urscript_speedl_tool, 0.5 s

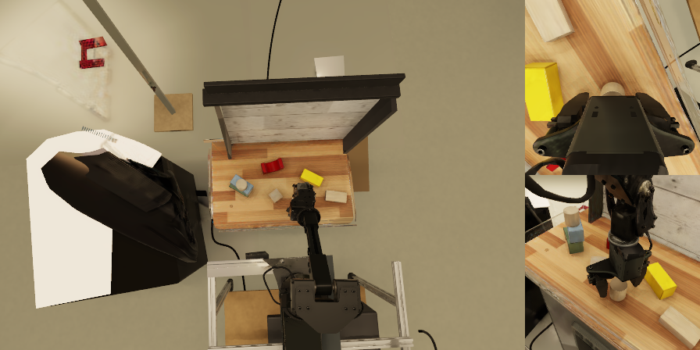R 95 877 69, 0 100 1, -46 1 -89, 48. Camera 910, 0 99 16, 100 0 0

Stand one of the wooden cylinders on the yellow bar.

speedl(in_tool([-0.004, -0.007, -0.008, 0.02, -0.01, 0.01]), a=5)
rq_move(160)
